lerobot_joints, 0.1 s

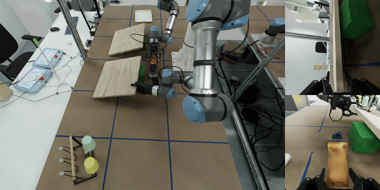R joints 18 -54 74 -21 106 -2, 311 68 34, 2 72 -70, 100 -1 2, 75. L joints -19 -86 -111 11 45 -133, 474 423 111, 88 -38 -28, -30 1 -95, 48. Camera 374 1121 1000, 3 -57 -82, -100 -3 -1
{"right_j1.pos": 17.9, "right_j2.pos": -54.1, "right_j3.pos": 74.4, "right_j4.pos": -20.8, "right_j5.pos": 105.7, "right_j6.pos": -1.6, "right_grip.pos": 85, "left_j1.pos": -18.8, "left_j2.pos": -86.4, "left_j3.pos": -111.2, "left_j4.pos": 11.3, "left_j5.pos": 45.3, "left_j6.pos": -132.9, "left_grip.pos": 55}

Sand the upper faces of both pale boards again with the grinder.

{"right_j1.pos": 18.3, "right_j2.pos": -55.7, "right_j3.pos": 78.1, "right_j4.pos": -23.0, "right_j5.pos": 106.1, "right_j6.pos": -1.6, "right_grip.pos": 86, "left_j1.pos": -17.4, "left_j2.pos": -83.8, "left_j3.pos": -113.4, "left_j4.pos": 10.9, "left_j5.pos": 44.7, "left_j6.pos": -132.7, "left_grip.pos": 55}
